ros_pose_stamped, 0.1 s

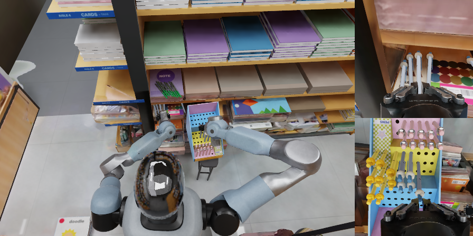R 524 -178 209, 56 14 -82, -23 97 0, 9. L 708 87 79, 80 21 -56, 25 -97 0, 9. Camera -141 -49 1286, 55 2 -83, 4 -100 0
right_pose: {position: {x: 0.5235, y: -0.1783, z: 0.2093}, orientation: {x: -0.111, y: 0.948, z: 0.037, w: 0.297}}
right_gripper: {position: 0.0089}
left_pose: {position: {x: 0.7075, y: 0.0866, z: 0.0788}, orientation: {x: -0.876, y: -0.110, z: -0.465, w: 0.059}}
left_gripper: {position: 0.0090}

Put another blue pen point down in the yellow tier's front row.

right_pose: {position: {x: 0.5238, y: -0.1784, z: 0.2075}, orientation: {x: -0.111, y: 0.948, z: 0.036, w: 0.297}}
right_gripper: {position: 0.0000}
left_pose: {position: {x: 0.7018, y: 0.0857, z: 0.0793}, orientation: {x: -0.876, y: -0.110, z: -0.466, w: 0.058}}
left_gripper: {position: 0.0000}
